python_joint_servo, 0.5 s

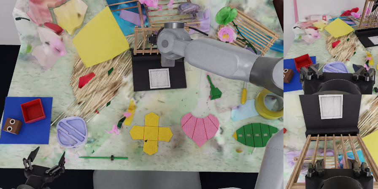R joints 37 64 -92 80 -27 14 -49, 668 -92 195, 48 1 -88, 7 100 4, 63. L joints 118 -69 -71 -137 -23 33 32, 289 321 218, 77 -24 -59, -29 -96 1, 89. Camera 124 37 1326, 28 -3 -96, -11 -99 0
right.servo_j([0.651, 1.123, -1.603, 1.390, -0.476, 0.247, -0.855])
right.gripper.move(0.063)
left.servo_j([2.054, -1.206, -1.240, -2.384, -0.402, 0.575, 0.563])
left.gripper.move(0.089)

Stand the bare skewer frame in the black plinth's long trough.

right.servo_j([0.629, 1.153, -1.625, 1.366, -0.527, 0.226, -0.837])
right.gripper.move(0.050)
